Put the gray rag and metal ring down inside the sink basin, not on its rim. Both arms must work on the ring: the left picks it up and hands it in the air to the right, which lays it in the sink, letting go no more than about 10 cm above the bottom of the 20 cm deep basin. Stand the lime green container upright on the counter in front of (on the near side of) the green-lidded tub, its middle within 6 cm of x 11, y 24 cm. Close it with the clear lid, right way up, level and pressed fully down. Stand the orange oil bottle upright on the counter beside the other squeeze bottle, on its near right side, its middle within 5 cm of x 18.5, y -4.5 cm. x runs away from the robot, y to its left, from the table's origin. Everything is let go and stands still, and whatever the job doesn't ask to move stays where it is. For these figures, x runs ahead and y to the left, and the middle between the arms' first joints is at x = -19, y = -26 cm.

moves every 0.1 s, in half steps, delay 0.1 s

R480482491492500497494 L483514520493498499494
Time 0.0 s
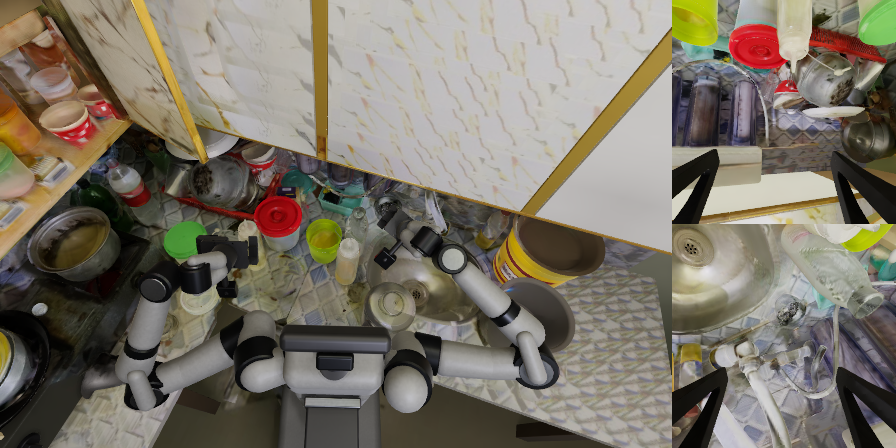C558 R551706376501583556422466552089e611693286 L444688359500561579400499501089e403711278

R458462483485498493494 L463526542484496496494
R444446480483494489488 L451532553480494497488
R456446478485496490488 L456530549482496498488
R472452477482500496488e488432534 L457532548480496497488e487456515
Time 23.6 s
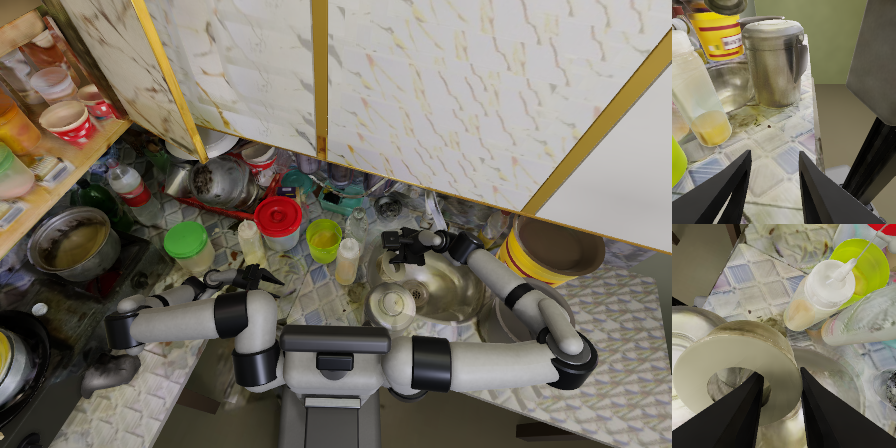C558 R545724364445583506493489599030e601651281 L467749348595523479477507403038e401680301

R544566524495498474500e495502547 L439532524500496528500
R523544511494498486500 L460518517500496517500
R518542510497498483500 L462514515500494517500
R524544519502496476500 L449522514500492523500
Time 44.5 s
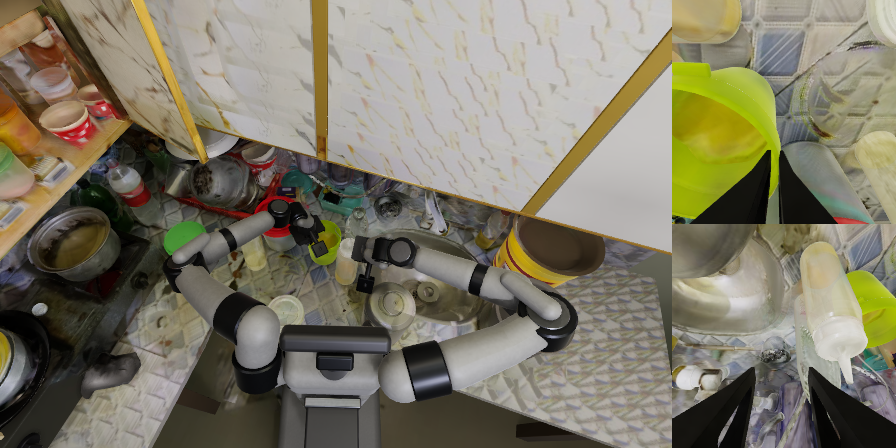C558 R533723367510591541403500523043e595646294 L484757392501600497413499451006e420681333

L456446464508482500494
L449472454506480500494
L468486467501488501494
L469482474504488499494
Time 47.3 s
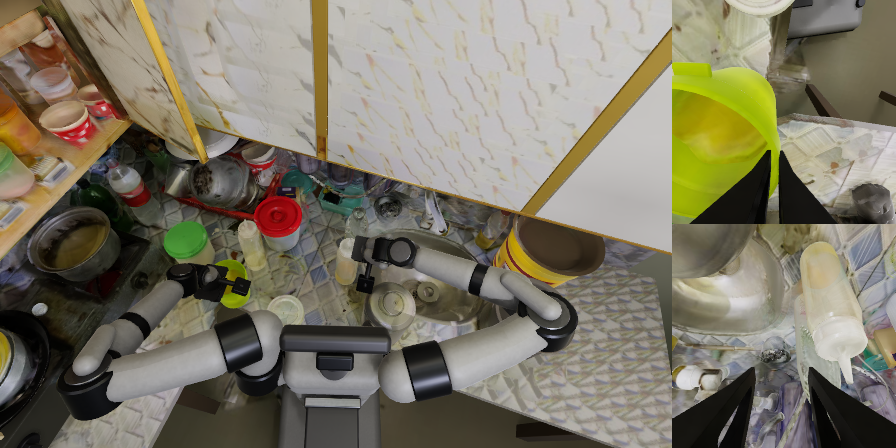C558 R533723367510591541403500523043e595646294 L419751343501600496486496401006e410651270

L431484518508476503494
L426490511507474501494
L422492504506474503494
L450490507506484503494
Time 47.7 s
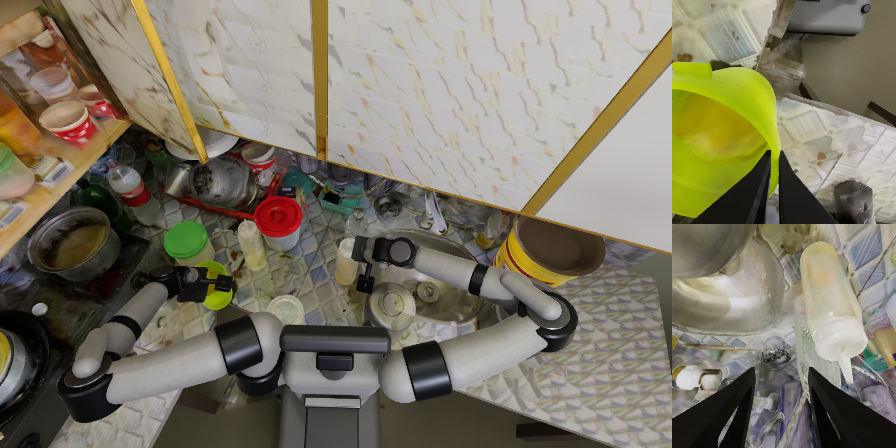C558 R533723367510591541403500523043e595646294 L406752343501600496503496400006e411651270

L467498512507490501494
L473506515507490499494
L466510514504488501494
L473506513504492501494
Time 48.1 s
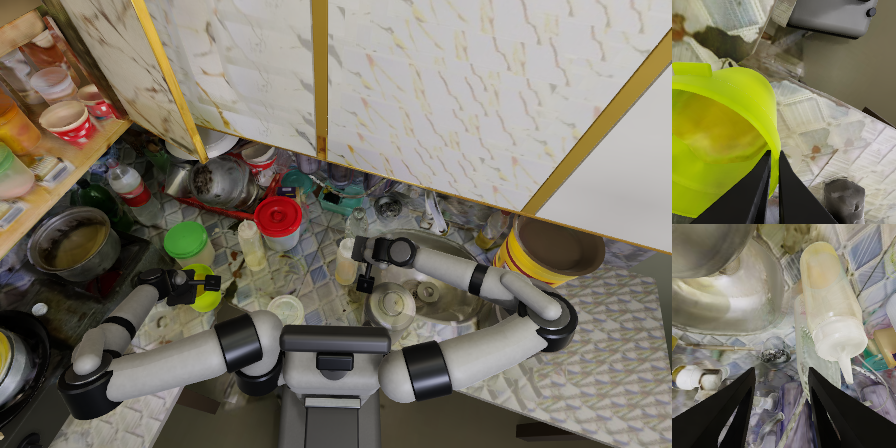C558 R533723367510591541403500523043e595646294 L400754342501600497511497401006e410651271

L487504518507498501494
L496504518507500501494
L496506516
L498506513
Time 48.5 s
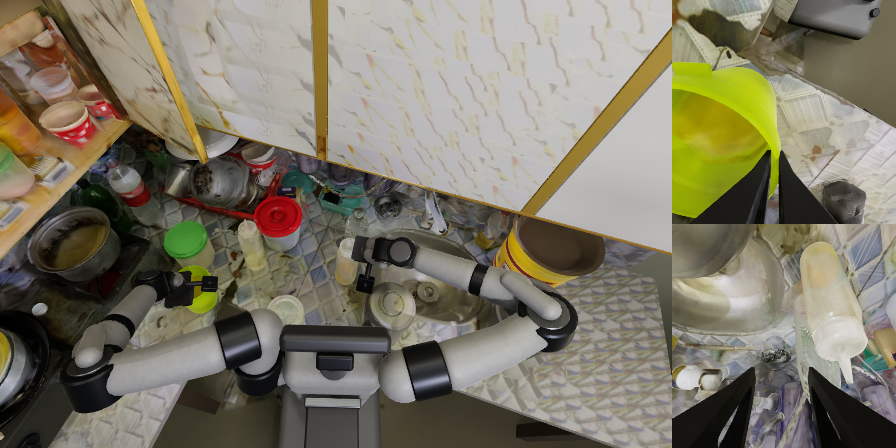C558 R533723367510591541403500523043e595646294 L397757342501600497515497401006e409652273

L496506510
L496508510
L496510510
L499508507
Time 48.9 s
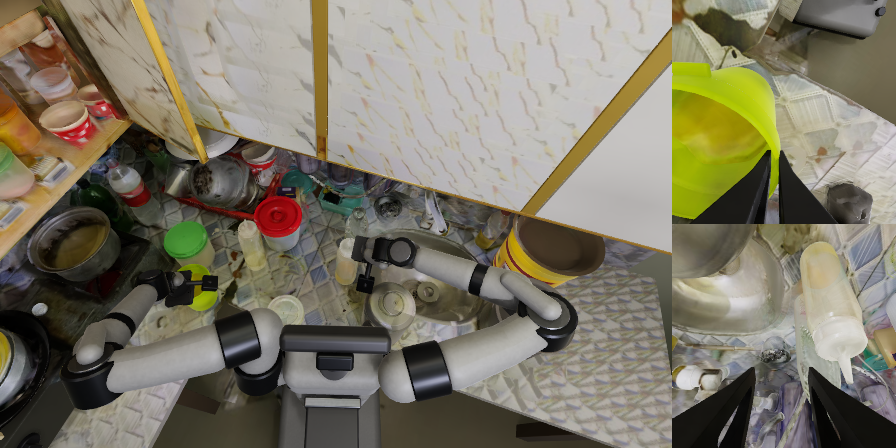C558 R533723367510591541403500523043e595646294 L396758344501600499515499401006e409652274

L499506504
L499506504
L499506504
L500504506
L500504506
L500506506
L499506504
L499504504
L501504504500500500521
L501504504500502500521
L499504504501502501517
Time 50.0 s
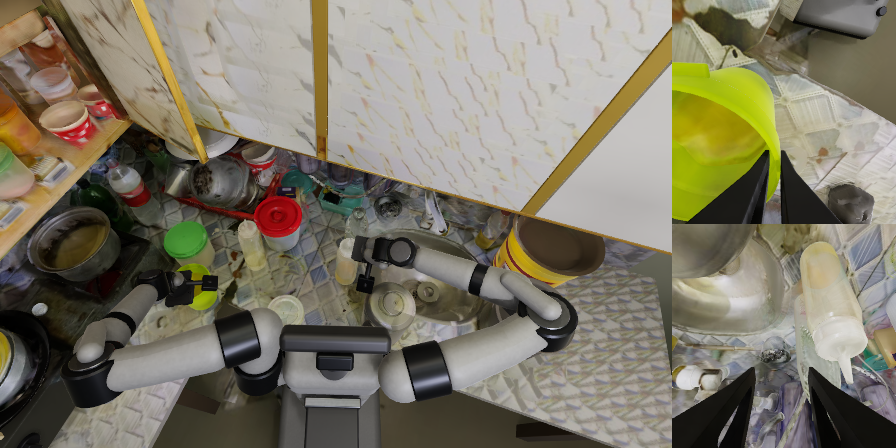C558 R533723367510591541403500523043e595646294 L396759344501600499515499401009e409653275

L497498506
L499498504
L499498504
L499498504
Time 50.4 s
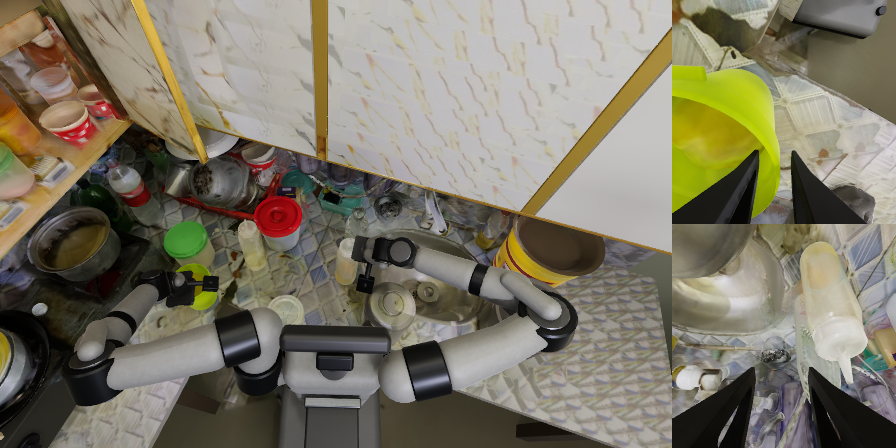C558 R533723367510591541403500523043e595646294 L396760344501600499515499401025e409653274

L501454501501500499500
L506412500
L513418499500488489518
L520450500499478479518
L531482486493474473511
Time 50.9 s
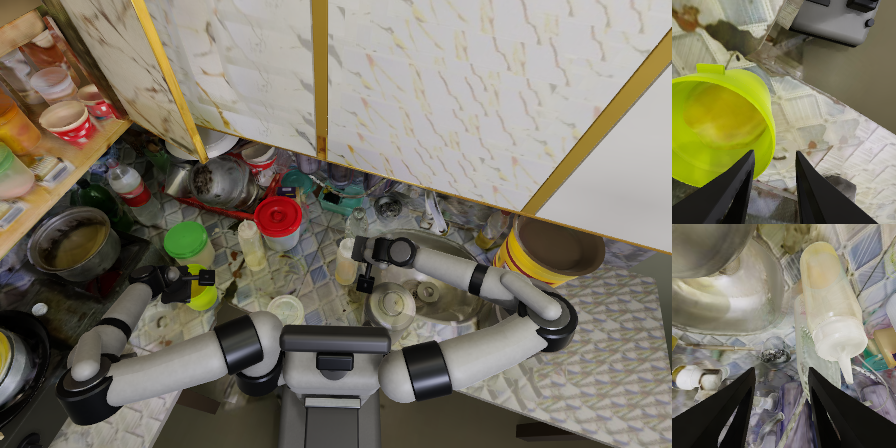C558 R533723367510591541403500523043e595646294 L399749343507600497520496402037e411650269

L530486485493474476500
L528486483493472476500
L531486483493474473500
L530486482493474473500
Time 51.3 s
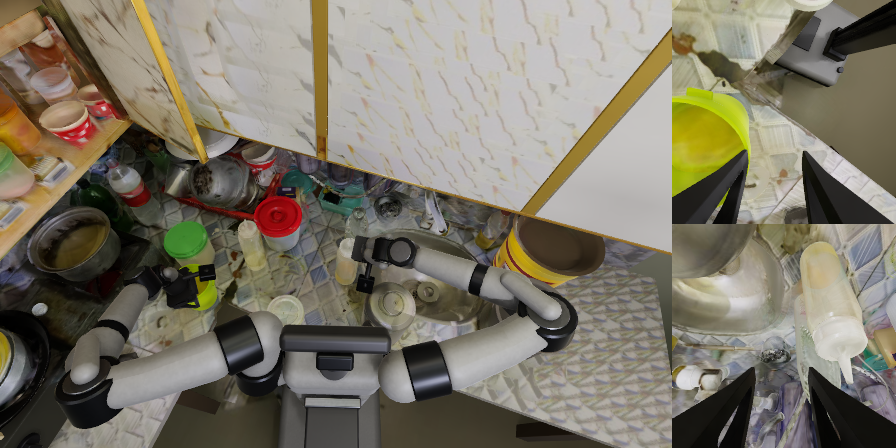C558 R533723367510591541403500523043e595646294 L406747340524597494533486407043e411650268

L531488480492472474500
L531488480492472474500
L533488482492474474500
L531490483492474474500e506490497
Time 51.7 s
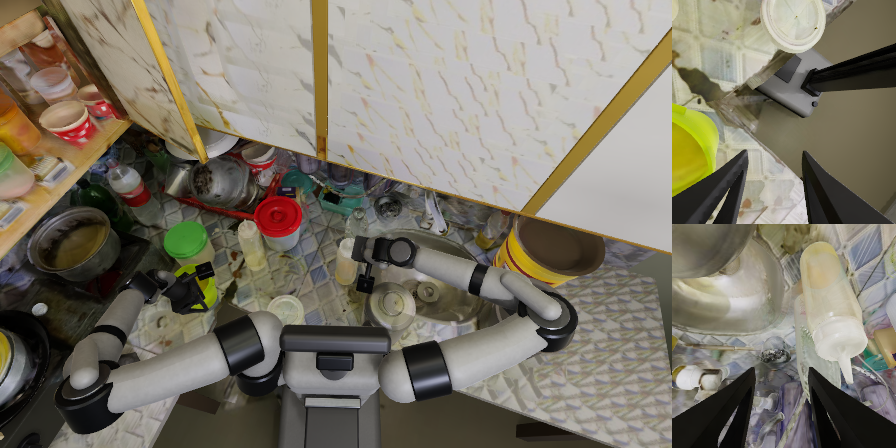C558 R533723367510591541403500523043e595646294 L413745336543590494546472415043e412650266

L530494482492474474500e506490500
L530500482490474473500
L530500485490474473500
L530504485490474473500
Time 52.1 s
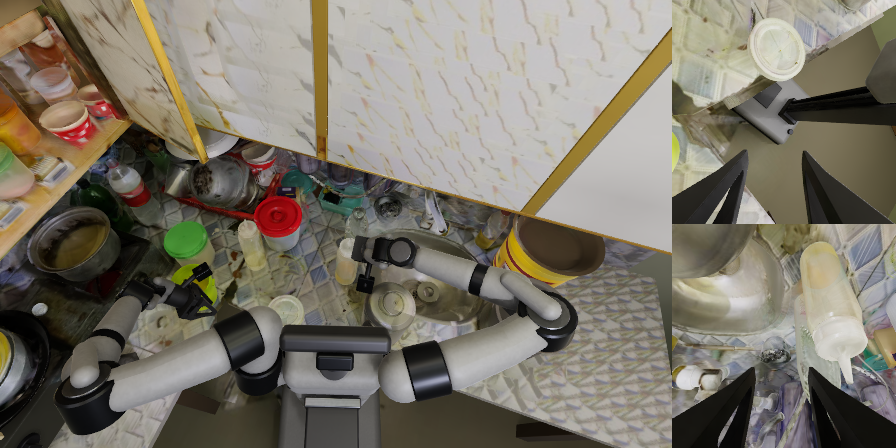C558 R533723367510591541403500523043e595646294 L421744332563578498553456428043e413648266

L526506486492472474500
L526508489492472474500
L524512490492474474500
L523516492492474474500
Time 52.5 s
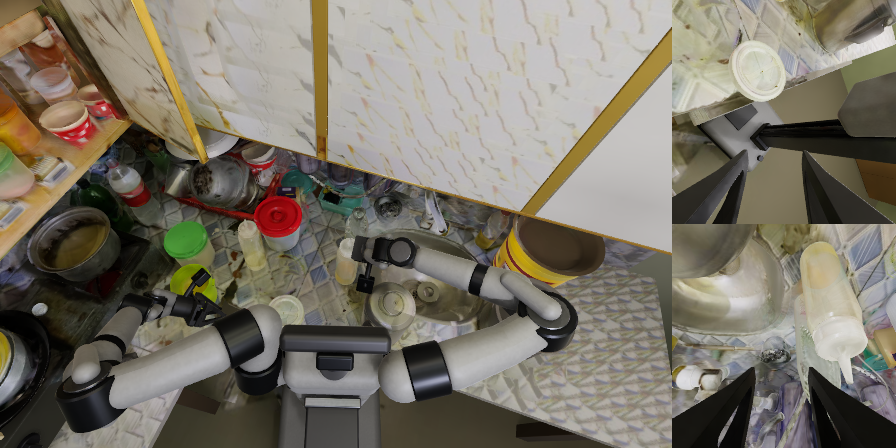C558 R533723367510591541403500523043e595646294 L427746329576564506555440443043e413649267

L526518495492474474500
L527522499492476474500
L523524500493476473500
L523528500492474474500
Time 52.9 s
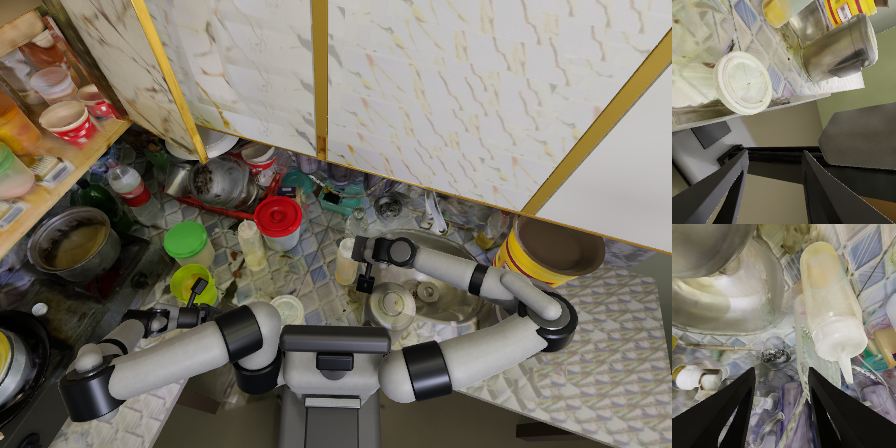C558 R533723367510591541403500523043e595646294 L433750327585549517552426458043e411651270

L524530499492474474500
L525530500493476473500
L523532500493476473500
L524532499492476474500
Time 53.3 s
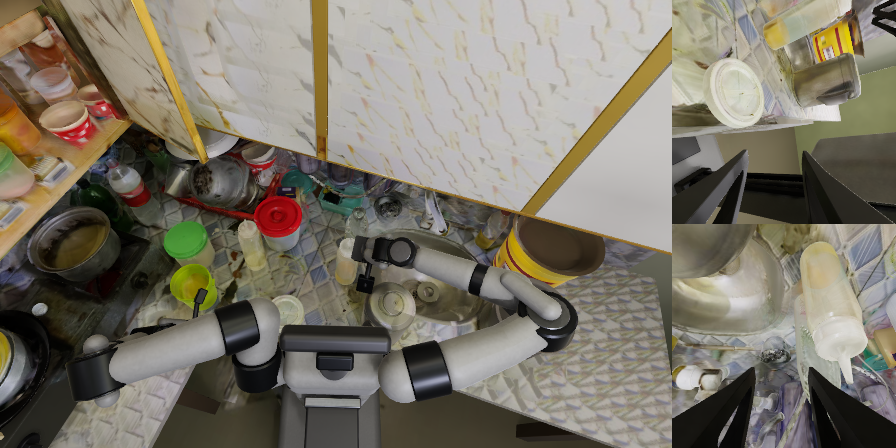C558 R533723367510591541403500523043e595646294 L437756327589534531543414472043e408656277

L524532499492476474500
L524532499492476472500
L524532499492476472500
L525534497490476473500
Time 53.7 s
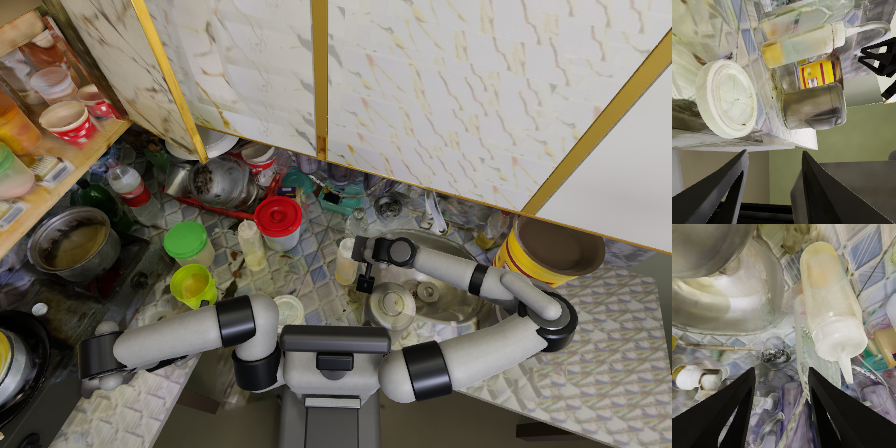C558 R533723367510591541403500523043e595646294 L441761326587522544531407483043e405662283

L525534497492476474500
L521534499493474473500
L520534497492474472500
L520538497490476473500
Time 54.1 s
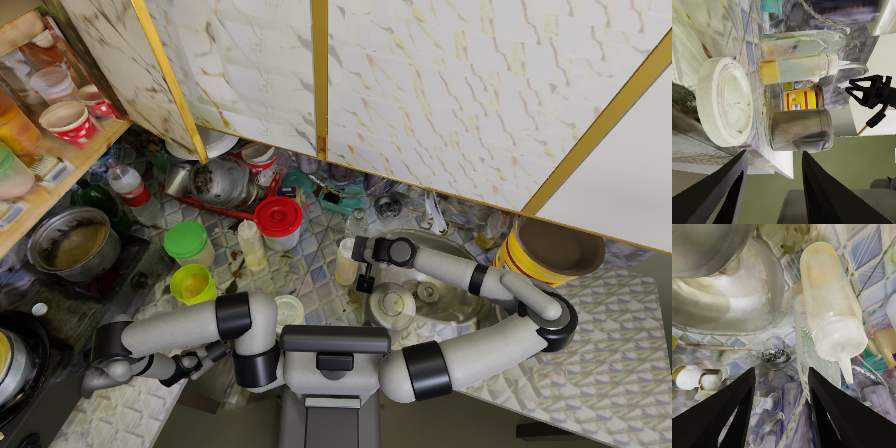C558 R533723367510591541403500523043e595646294 L446768326580507560512401495043e403674291

L517542500492478474500
L513544504497488486500
L507542510
L503532514e494536497
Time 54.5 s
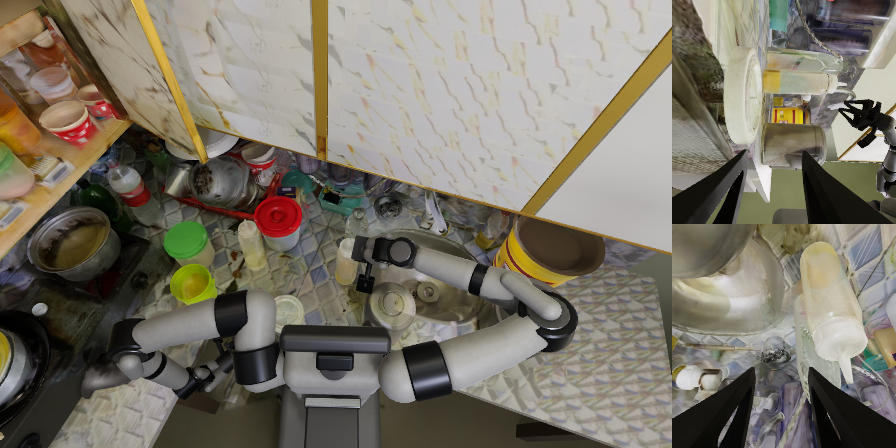C558 R533723367510591541403500523043e595646294 L449777324572500569498400502043e402686295

L501526516e493528493
L500524497
L499524487
L497518503
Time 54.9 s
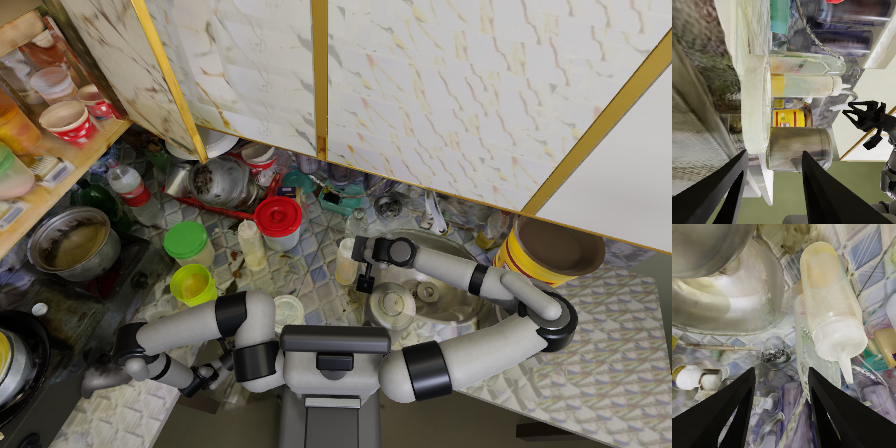C558 R533723367510591541403500523043e595646294 L450781326572499569498400500043e401692295

L503514509
L501514510
L500514511
L497512511
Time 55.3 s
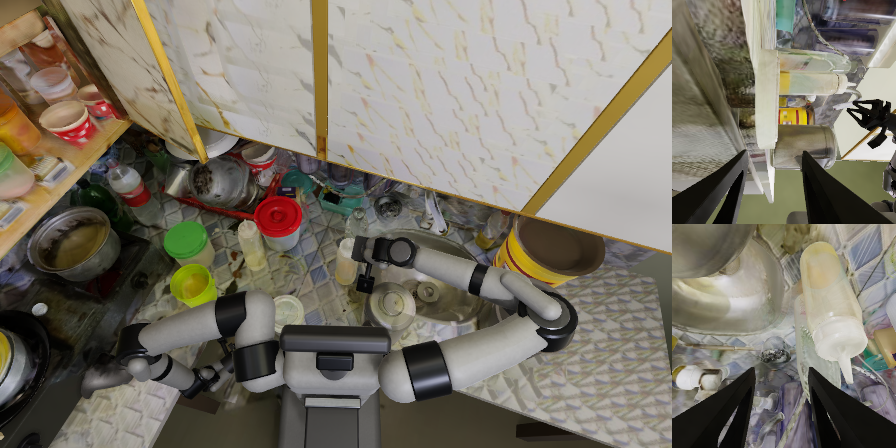C558 R533723367510591541403500523043e595646294 L450784325572499569498400501043e401694295

L497506511
L496502510e494502491
L496500510e494500491
hold
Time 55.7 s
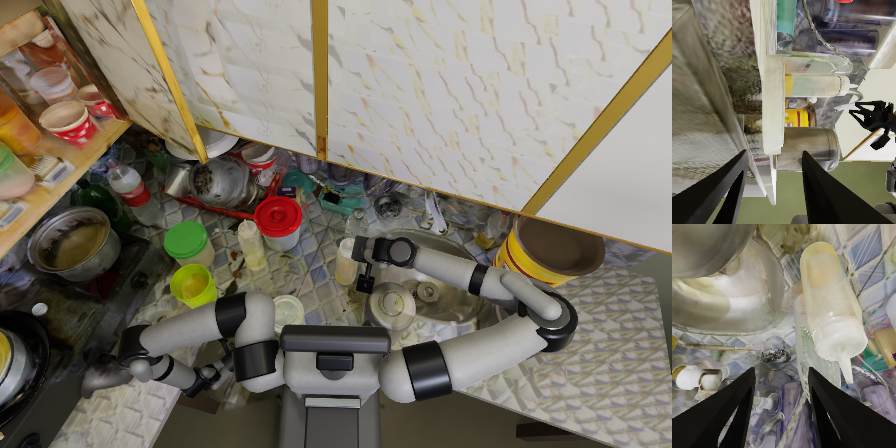C558 R533723367510591541403500523043e595646294 L450785327572498569498400499043e401696295

L497502494
hold
hold
L496502501
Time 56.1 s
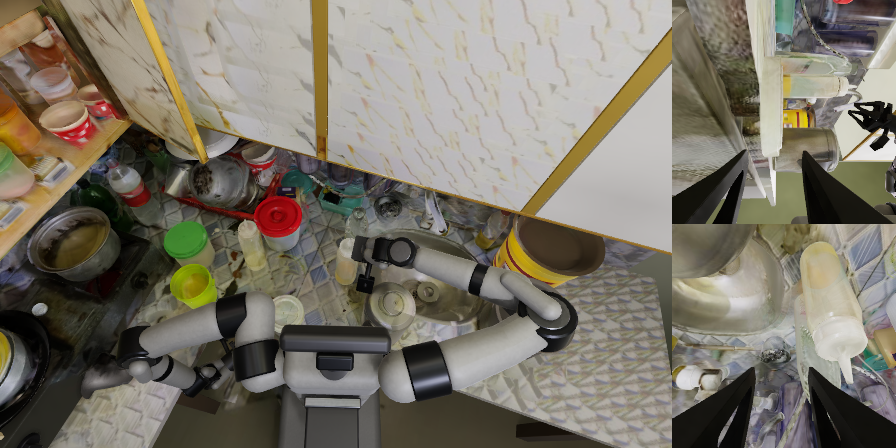C558 R533723367510591541403500523043e595646294 L450785327572498569498400499043e401696294

L496502501
hold
L510500513
L520502523
L520500523
L521496524
L518496521
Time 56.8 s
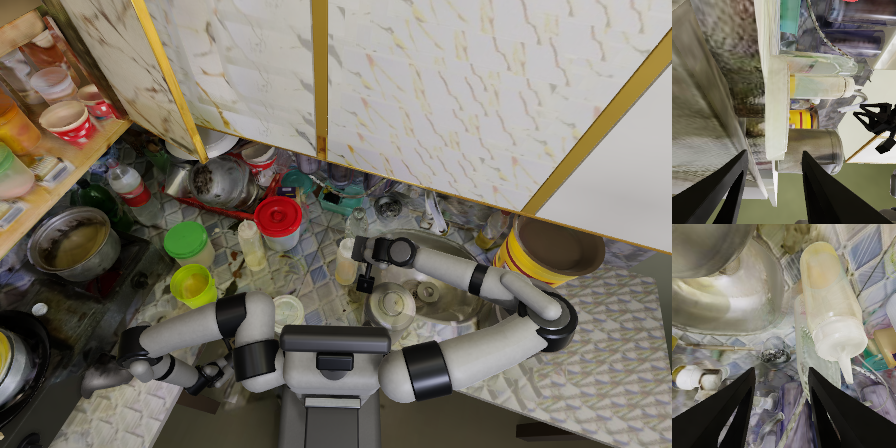C558 R533723367510591541403500523043e595646294 L452786328572500569499400501043e401696295

L517496523
L513496518
L510498516
L510498518
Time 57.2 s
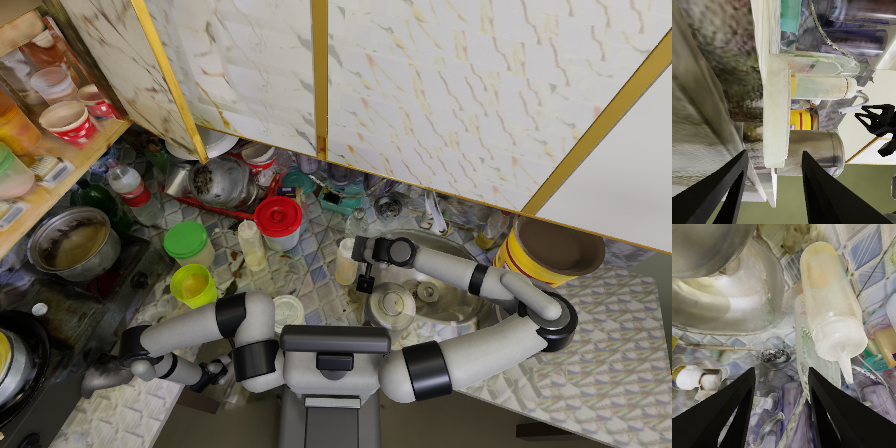C558 R533723367510591541403500523043e595646294 L455786330572500569499400502043e401697295

L511496520
L513494521
L511496520e496504493
L507496518503500500495e496504493
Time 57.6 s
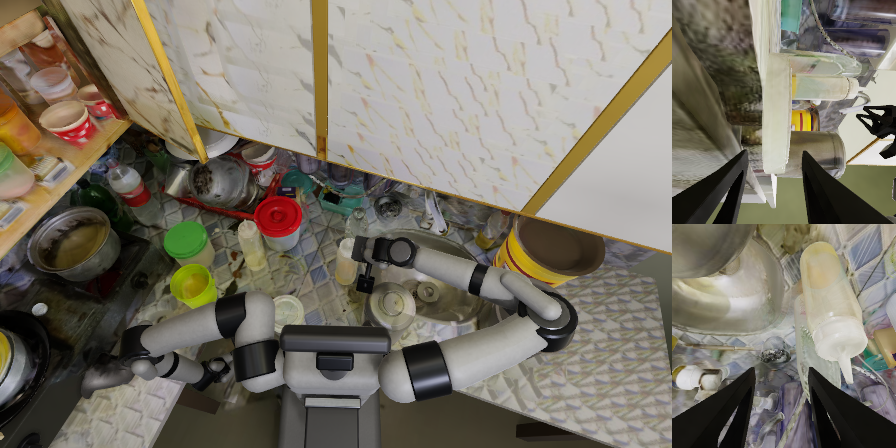C558 R533723367510591541403500523043e595646294 L457786332572500569499400501043e401697295

L501498504500500500495
L500500500500500500500
L500500500
hold
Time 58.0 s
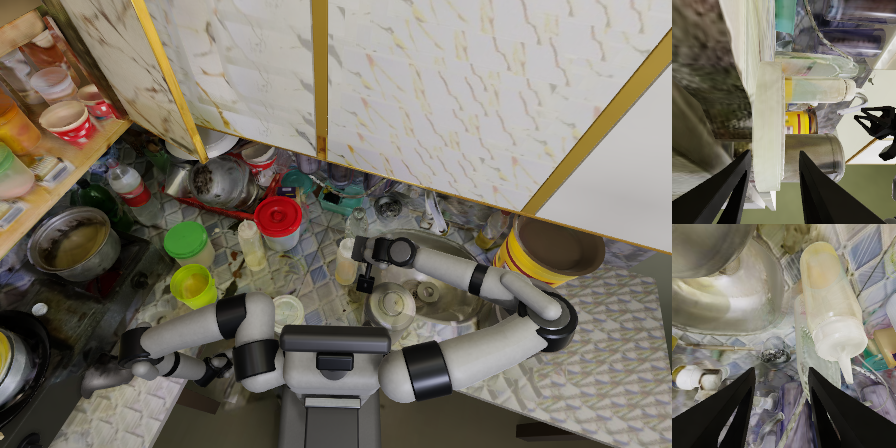C558 R533723367510591541403500523043e595646294 L458785335572498569498400499038e401698295

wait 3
L497500500500500500495
L496500499500500500495
L496500499500500500491
L496500499500500500491
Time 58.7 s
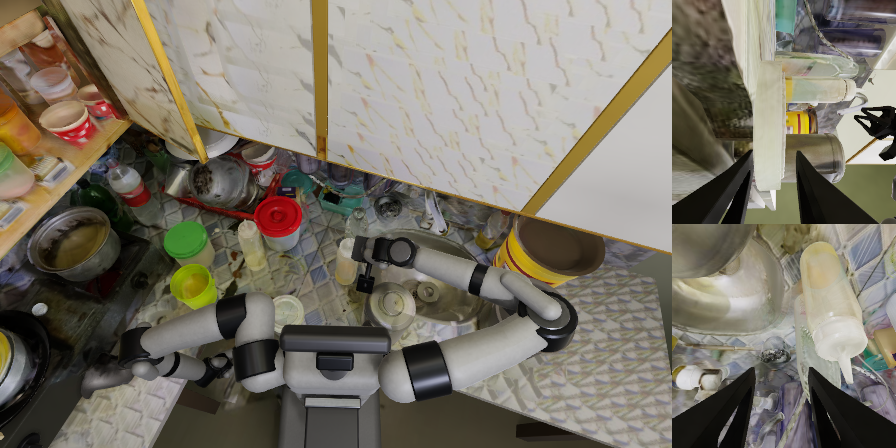C558 R533723367510591541403500523043e595646294 L458785335572498569498400499032e401698295

L497500500500500500491
L499500499500500500491
L500500500500500500491
L500500500500500500491
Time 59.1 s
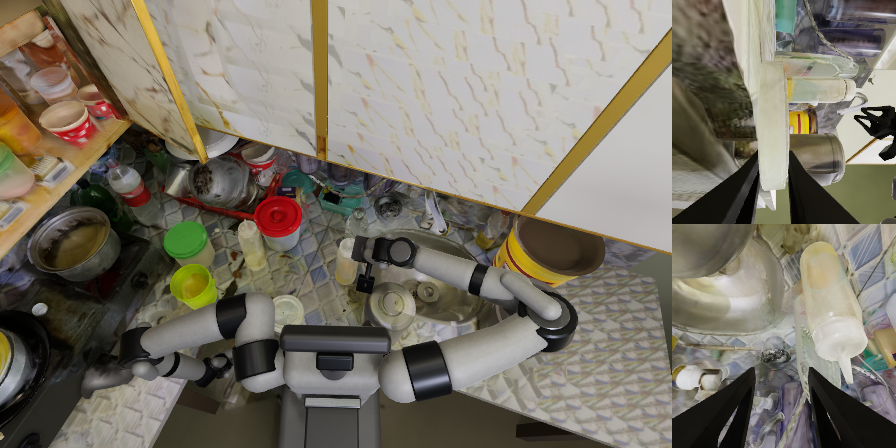C558 R533723367510591541403500523043e595646294 L458785335572498569498400499021e401697295

L499500499500500500495
L496454501500500500495
L494408503500500500495
L479384510500498503505
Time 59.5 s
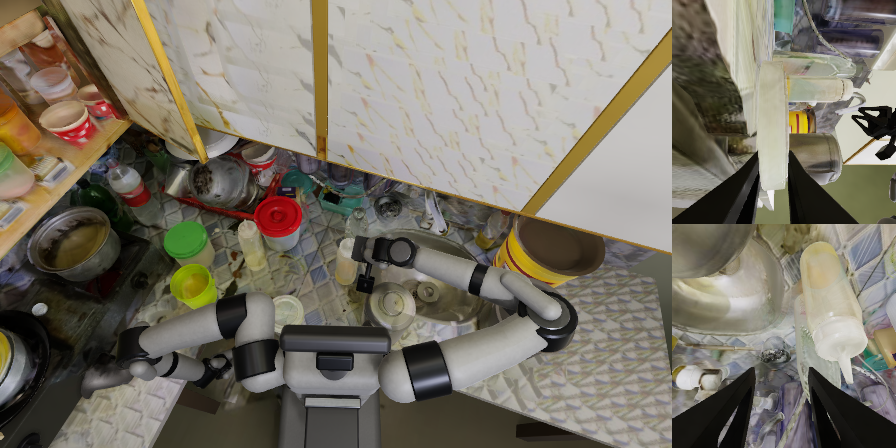C558 R533723367510591541403500523043e595646294 L458781334572498569497400500020e401693294

L462388521499496507500
L450396524494492508500
L445398526493490510500
L430406529493488510500
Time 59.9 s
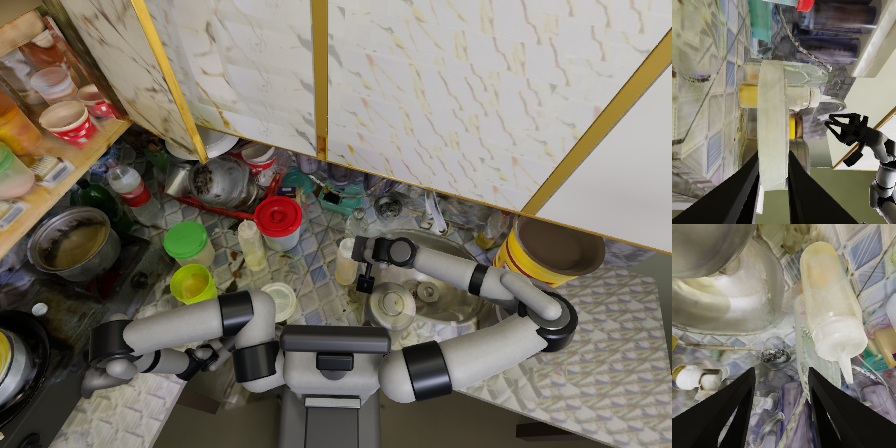C558 R533723367510591541403500523043e595646294 L452759337570501571499400503020e402669290

L422412529493488510500e544392476
L422434526493490510500e537422486
L428454521494492508500
L433466512493492504500
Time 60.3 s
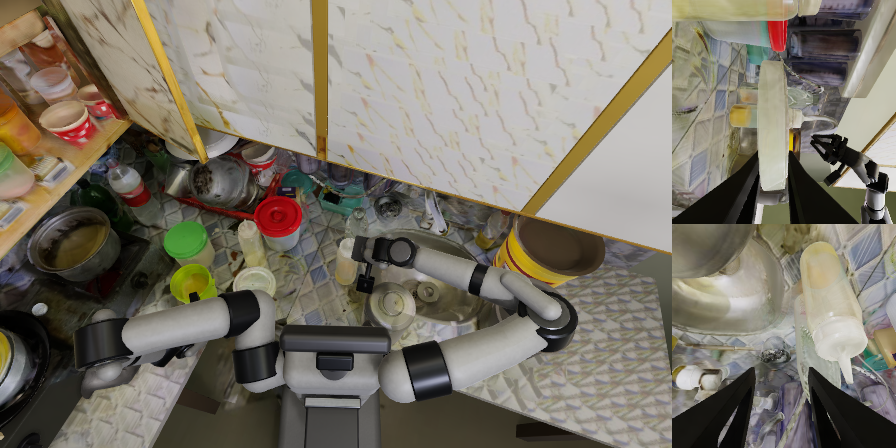C558 R533723367510591541403500523043e595646294 L438744342565509576504400508020e409651286

L457474514499494504500
L455478517500494506500
L442482515496494504500
L423478519496494507500
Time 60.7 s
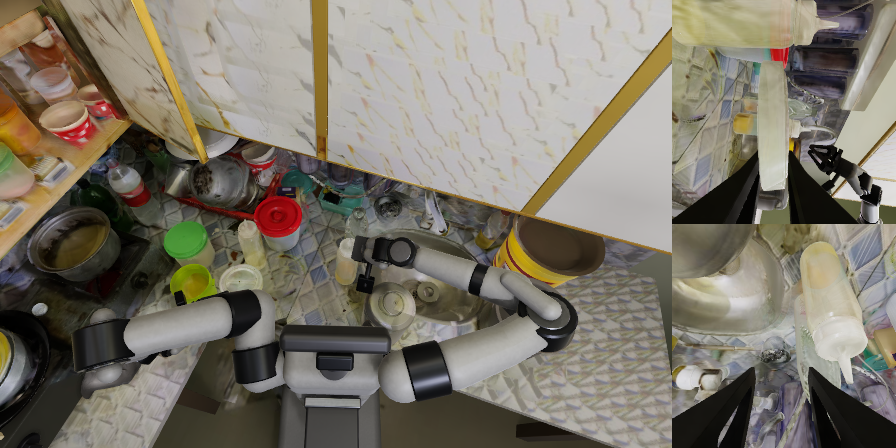C558 R533723367510591541403500523043e595646294 L428741343561514578506401513020e411647285

L449482514500496506500
L453488512500496503500
L442492515497494503500
L421492519497492506500
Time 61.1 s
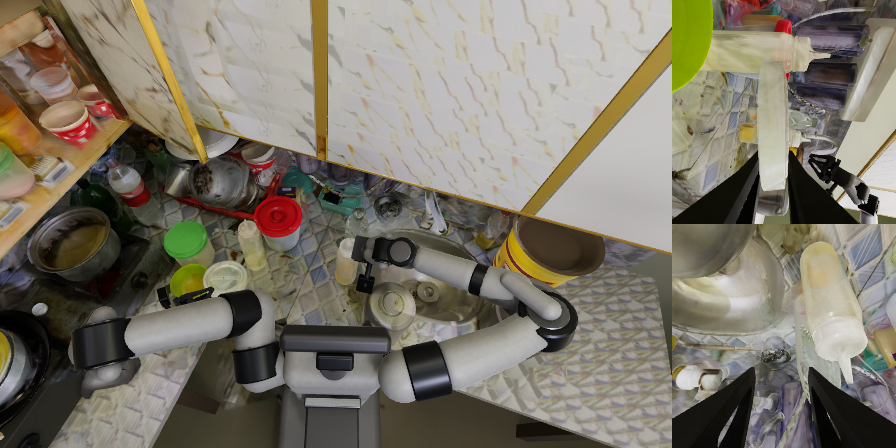C558 R533723367510591541403500523043e595646294 L419739345559517579508402515020e412646285

L456496510
L460498511497496500500
L453496512496496499500e489514497
L439494515497494503500e487516496
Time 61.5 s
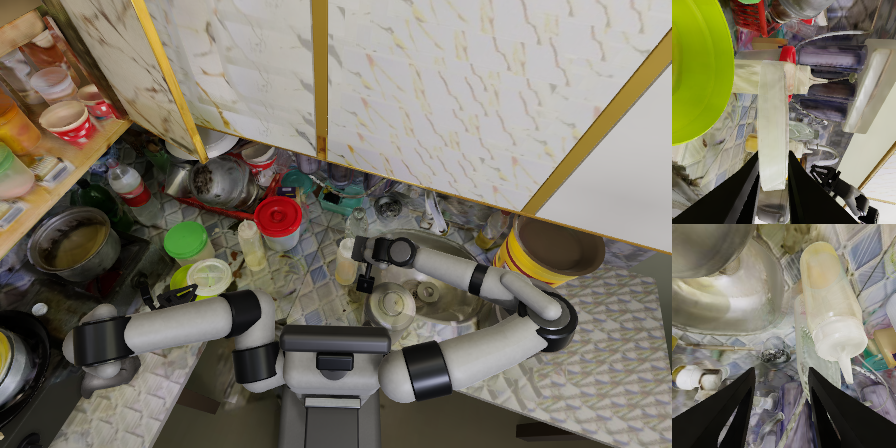C558 R533723367510591541403500523043e595646294 L407738347555521581510402518020e411647286

L453492515500496503500
L480498511
L487504510500500500500
L482506510
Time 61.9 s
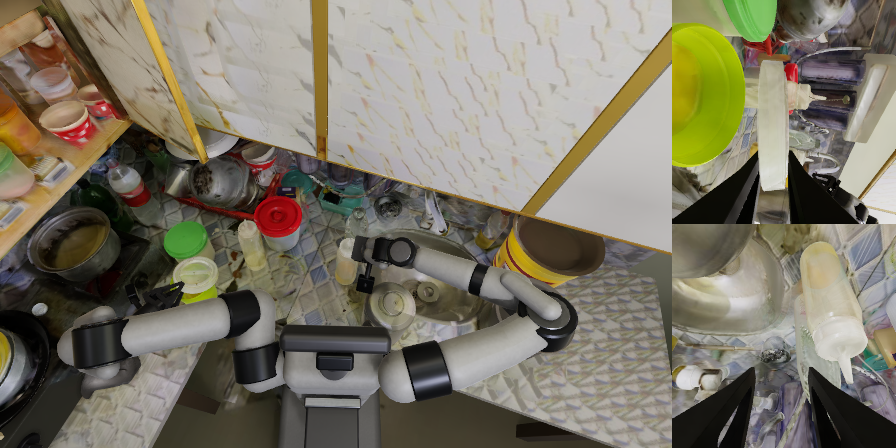C558 R533723367510591541403500523043e595646294 L397738348552523582512403520020e409650286

L479510507499498501500
L486508508
L491506508e493514493
L489504508500498500500e493514490
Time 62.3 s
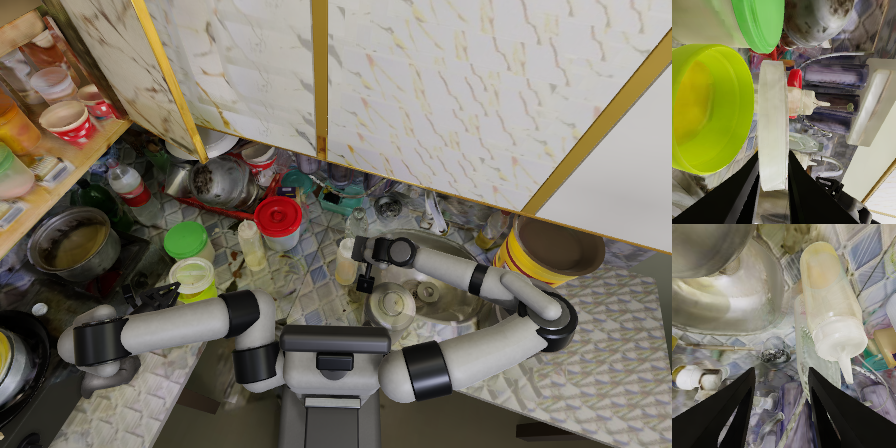C558 R533723367510591541403500523043e595646294 L393740349550525583512403521020e408652287

L491502508
L493504507
L491506506
L497504503
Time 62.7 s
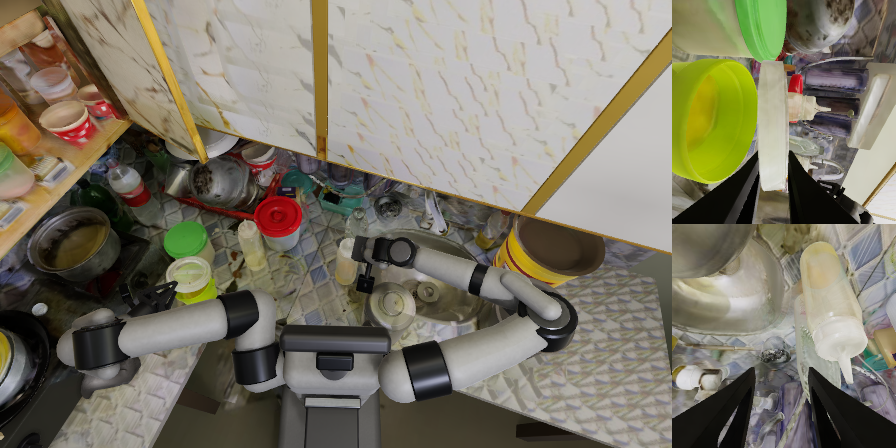C558 R533723367510591541403500523043e595646294 L391741350549525583513403522020e407654287

L503500503
L504498504
L503498503
L503498503
L504498504
L504498504
L504498504
L504498504
L503498503
L501498504
L501498504
L501496504
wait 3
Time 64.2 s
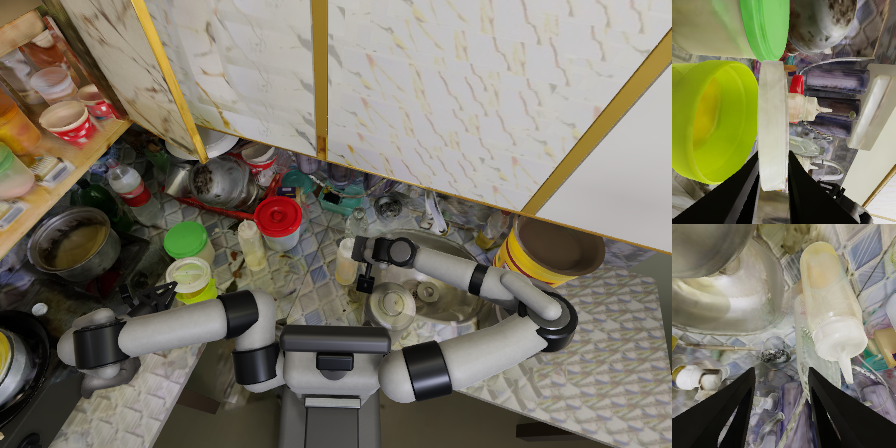C558 R533723367510591541403500523043e595646294 L390742350550525583512403522020e406655287

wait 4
L500510503
L499520504
L499524504
L499524501
L499520501
L497520500
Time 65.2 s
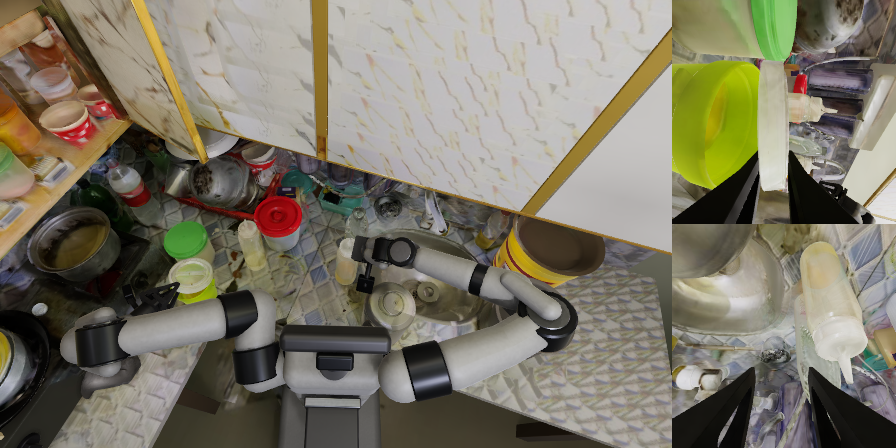C558 R533723367510591541403500523043e595646294 L391745351550525583512403522020e405657288

L496514496
L493508490
L490504487
L490504487
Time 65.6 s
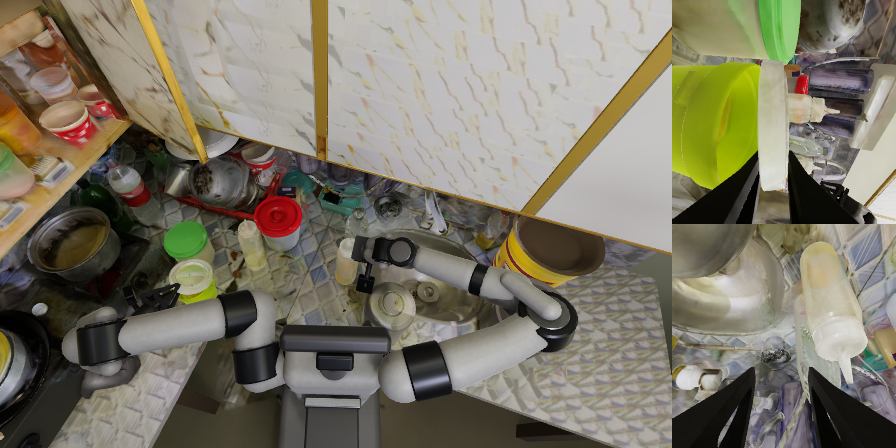C558 R533723367510591541403500523043e595646294 L390747351550524583511403521020e404659289

L490504487
L490504484e500502489
L493504487e500502489
hold
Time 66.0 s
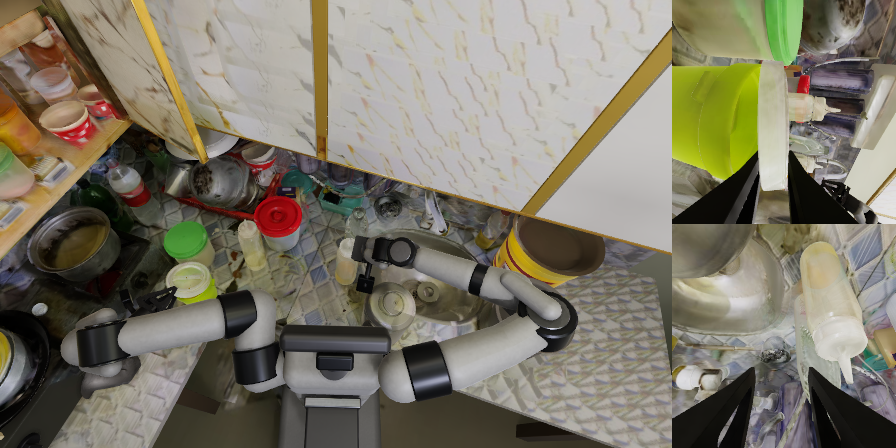C558 R533723367510591541403500523043e595646294 L388747348550525583512403522020e404659288

L501498504
hold
hold
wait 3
L499504499497500500514
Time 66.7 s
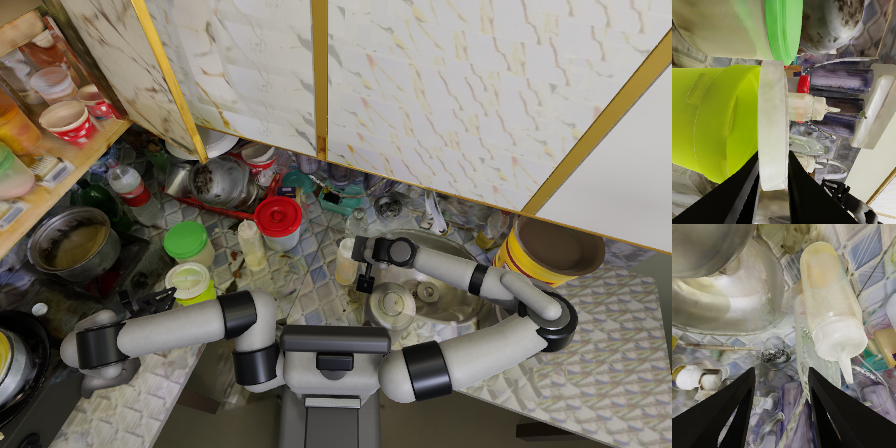C558 R533723367510591541403500523043e595646294 L388747348550525583512403521020e404659288

L497508497497500500514
L499510496500500500510
L496510496
L494506486
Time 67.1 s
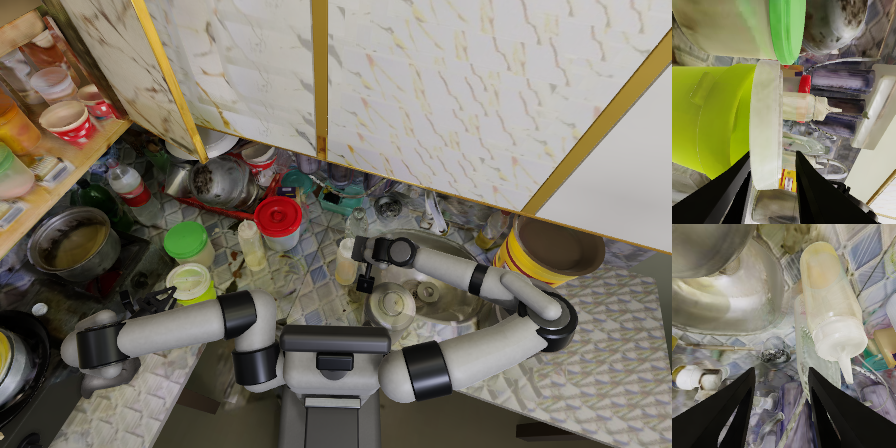C558 R533723367510591541403500523043e595646294 L388748348550525583512403522033e404660288

L492504477
L486502472
L485506467
L485504467
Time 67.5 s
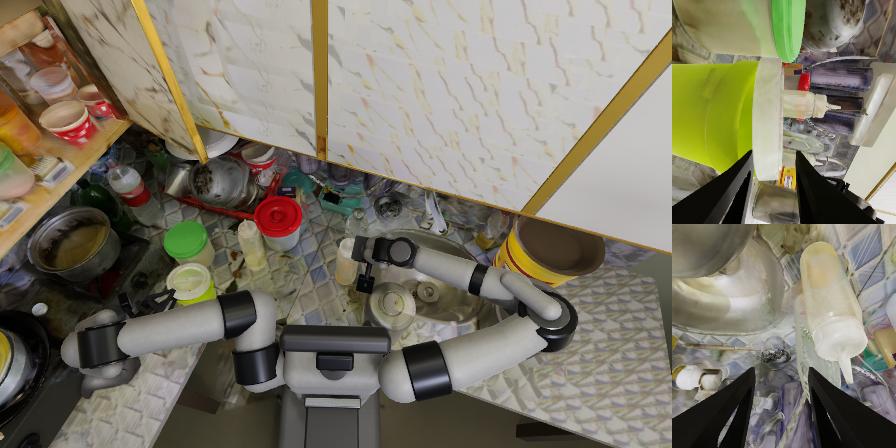C558 R533723367510591541403500523043e595646294 L388748346551524583511403521033e404660288

L486502469
L487472476
L490444484
L501458513487502510495
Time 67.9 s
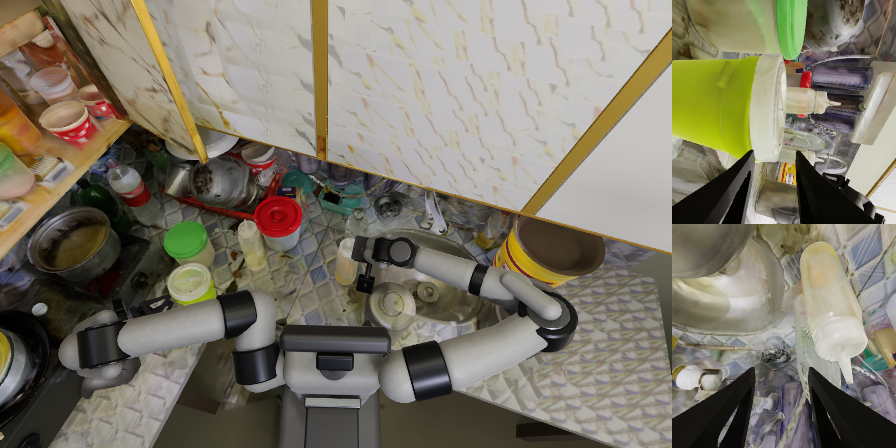C558 R533723367510591541403500523043e595646294 L386746341550525583512403522033e405659288

L514490540474508520495
L526506561472512522491
L525506562473512521491e501492490
L519510554473510521491e497500494
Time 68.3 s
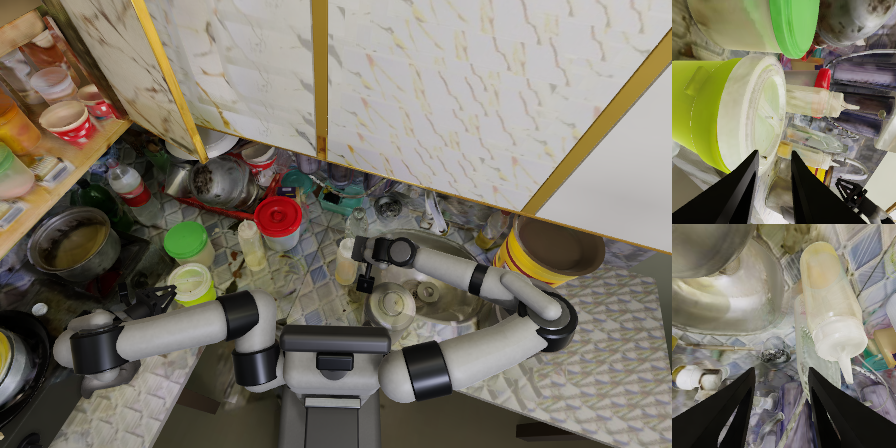C558 R533723367510591541403500523043e595646294 L389745348551545573525411538023e407653285

L522508562474512520491
L524514555479510515492
L524522541482508513493
L511532514489504506495
